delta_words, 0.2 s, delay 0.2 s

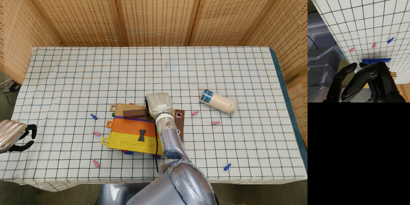R -28 656 227, -62 78 -5, -9 -1 100, 22, tips -21 100 107, -40 121 134, -40 85 90, -52 87 72, -66 87 59. L -436 647 119, 49 87 -8, 18 -1 98, 6, tips 13 99 102, 38 109 131, 33 85 81, 45 87 64, 61 89 53. Camera 850, -1 93 38, 100 1 0

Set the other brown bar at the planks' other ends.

R left 2 down 10 near 1 tipleft 1 close 18t500500500i500500500 L right 0 close 2t500500501i500501500r500500500
